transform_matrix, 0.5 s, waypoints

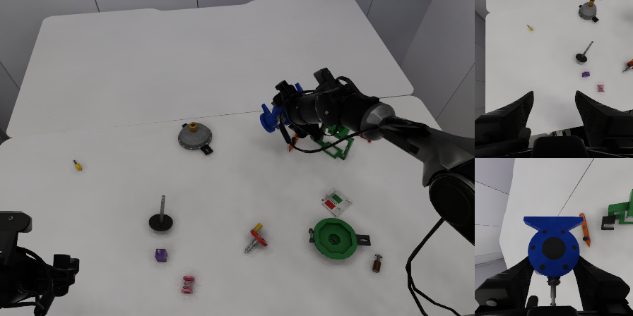R 550 -127 133, 67 20 -72, -54 -53 -65, 60. L 221 318 173, 49 -6 -87, -11 -99 0, 72. Camera 14 44 688, 60 -6 -80, -10 -99 0
right matrix: 0.516 -0.539 0.665 0.550 -0.820 -0.535 0.203 -0.127 0.246 -0.651 -0.718 0.133; gripper: 0.060
left matrix: 0.863 -0.112 0.493 0.221 -0.096 -0.994 -0.058 0.318 0.497 0.002 -0.868 0.173; gripper: 0.072

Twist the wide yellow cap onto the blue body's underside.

right matrix: 0.431 -0.762 0.483 0.525 -0.901 -0.332 0.279 -0.110 -0.052 -0.556 -0.830 0.104; gripper: 0.019
left matrix: 0.863 -0.112 0.492 0.221 -0.095 -0.994 -0.059 0.318 0.496 0.004 -0.868 0.173; gripper: 0.073
